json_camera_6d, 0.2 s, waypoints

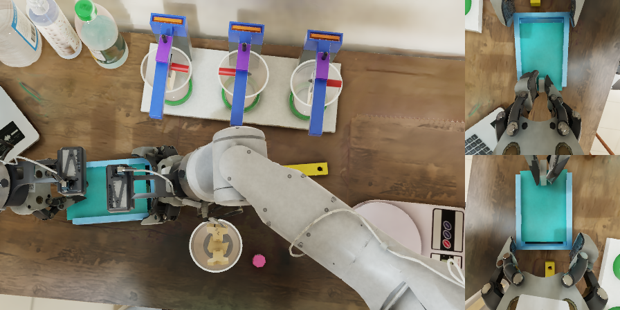R -151 56 986, -67 16 72, -7 -99 16, 111. L -256 61 968, 57 9 82, 8 98 -16, 10. Camera 1007, 0 -16 -99
{"right": {"position": [-0.151, 0.056, 0.986], "rotation": [-0.739, -0.059, -0.671, -0.066, -0.985, 0.159], "gripper": 0.111}, "left": {"position": [-0.256, 0.061, 0.968], "rotation": [0.816, -0.155, -0.556, 0.077, 0.984, -0.161], "gripper": 0.010}}

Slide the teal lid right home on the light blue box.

{"right": {"position": [-0.151, 0.055, 0.986], "rotation": [-0.740, -0.060, -0.670, -0.065, -0.985, 0.160], "gripper": 0.070}, "left": {"position": [-0.233, 0.060, 0.962], "rotation": [0.791, -0.153, -0.592, 0.070, 0.984, -0.161], "gripper": 0.000}}
